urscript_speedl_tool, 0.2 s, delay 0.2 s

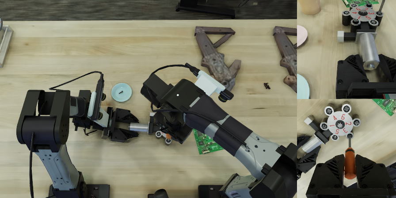R 58 769 193, 0 100 -2, 75 -1 -66, 20. L -56 879 244, 95 30 -8, -9 0 -100, 29. Camera 893, -1 93 38, 100 1 0

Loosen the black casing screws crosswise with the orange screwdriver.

speedl(in_tool([-0.001, -0.002, 0.000, 0.00, -0.01, -1.53]), a=5) # right
rq_move(255) # right
speedl(in_tool([0.000, 0.000, 0.000, 0.00, 0.00, 0.00]), a=5) # left
rq_move(255) # left
